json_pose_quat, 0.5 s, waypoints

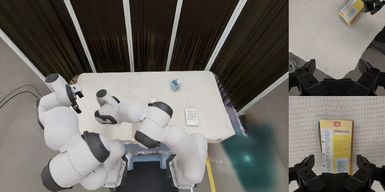R 355 297 80, 0 1 -100, -100 7 0, 85. L 315 485 284, 0 0 -100, -79 -61 0, 85. Camera -141 14 1206, 51 1 -86, 2 -100 0
{"right": {"position": [0.355, 0.297, 0.080], "rotation": [0.003, -0.681, 0.733, 0.001], "gripper": 0.085}, "left": {"position": [0.315, 0.485, 0.284], "rotation": [0.001, -0.897, 0.442, 0.000], "gripper": 0.085}}

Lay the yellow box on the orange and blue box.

{"right": {"position": [0.352, 0.246, 0.162], "rotation": [0.002, -0.681, 0.733, -0.002]}, "left": {"position": [0.314, 0.485, 0.284], "rotation": [0.001, -0.897, 0.442, 0.001]}}
